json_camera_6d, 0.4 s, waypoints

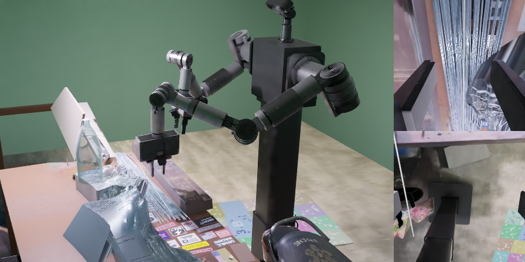R -75 -13 2044, -12 95 29, -39 -31 87, 80. L -145 152 1735, -4 87 49, -90 18 -39, 36. Camera 857, 0 -94 -34
{"right": {"position": [-0.075, -0.013, 2.044], "rotation": [-0.914, 0.005, -0.405, -0.387, -0.310, 0.869], "gripper": 0.080}, "left": {"position": [-0.145, 0.152, 1.735], "rotation": [0.430, 0.461, -0.776, -0.902, 0.180, -0.393], "gripper": 0.036}}

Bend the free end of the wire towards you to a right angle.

{"right": {"position": [-0.075, -0.013, 2.044], "rotation": [-0.914, 0.004, -0.405, -0.386, -0.308, 0.869], "gripper": 0.080}, "left": {"position": [-0.146, 0.111, 1.712], "rotation": [0.432, 0.461, -0.775, -0.901, 0.174, -0.398], "gripper": 0.036}}
